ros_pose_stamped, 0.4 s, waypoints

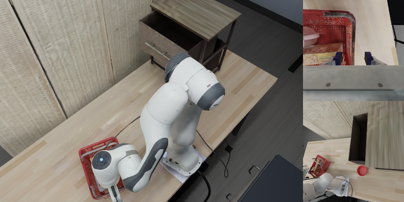R 34 390 185, -2 -1 -100, -94 34 2, 50. Camera -330 514 1315, 42 -41 -81, -70 -71 0
pose: {position: {x: 0.0336, y: 0.3901, z: 0.1848}, orientation: {x: 0.575, y: -0.818, z: -0.005, w: 0.012}}
gripper: {position: 0.0501}

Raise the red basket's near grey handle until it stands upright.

pose: {position: {x: 0.0322, y: 0.3897, z: 0.1515}, orientation: {x: 0.569, y: -0.822, z: 0.002, w: -0.001}}
gripper: {position: 0.0499}
